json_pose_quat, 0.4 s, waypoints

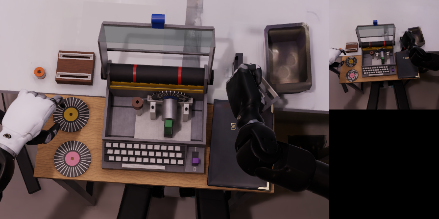R 537 -234 184, 44 -40 -81, 78 61 13, 9, tips -28 96 159, -33 131 172, -34 100 113, -51 109 108, -69 116 101. L 466 198 187, 14 -33 -93, 90 -36 26, 35, tips -11 105 153, -10 168 148, 8 124 97, 22 122 94, 44 125 93. Camera 157 -28 1267, 28 -1 -96, -2 -100 0
{"right": {"position": [0.537, -0.234, 0.184], "rotation": [0.301, 0.434, 0.845, -0.080], "gripper": 0.009, "thumb": [-0.028, 0.096, 0.159], "index": [-0.033, 0.131, 0.172], "middle": [-0.034, 0.100, 0.113], "ring": [-0.051, 0.109, 0.108], "little": [-0.069, 0.116, 0.101]}, "left": {"position": [0.466, 0.198, 0.187], "rotation": [0.181, 0.824, 0.536, -0.034], "gripper": 0.035, "thumb": [-0.011, 0.105, 0.153], "index": [-0.010, 0.168, 0.148], "middle": [0.008, 0.124, 0.097], "ring": [0.022, 0.122, 0.094], "little": [0.044, 0.125, 0.093]}}

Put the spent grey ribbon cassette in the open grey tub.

{"right": {"position": [0.627, -0.318, 0.167], "rotation": [0.196, 0.615, 0.757, -0.099], "gripper": 0.000}, "left": {"gripper": 0.034}}
